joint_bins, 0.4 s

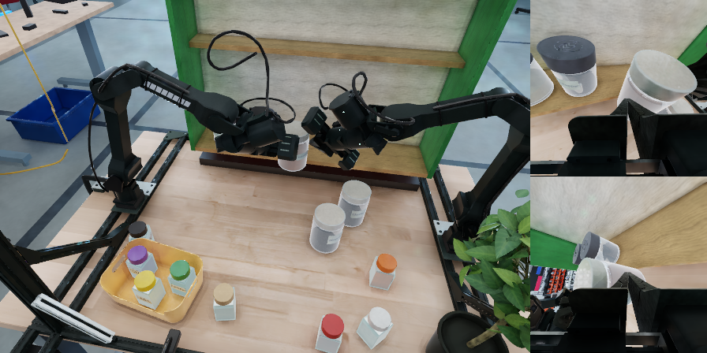R joints -6 87 62 -15 28 82, 124 -51 220, 54 63 -56, 6 -69 -72, 0. L joints -5 101 79 -38 -50 -67, 94 45 218, 74 -39 -55, -33 -92 20, 0. Camera -593 -34 717, 74 11 -66, 16 -99 1

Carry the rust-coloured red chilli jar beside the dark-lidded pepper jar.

73 146 144 144 72 87 0 164 147 153 124 128 131 0
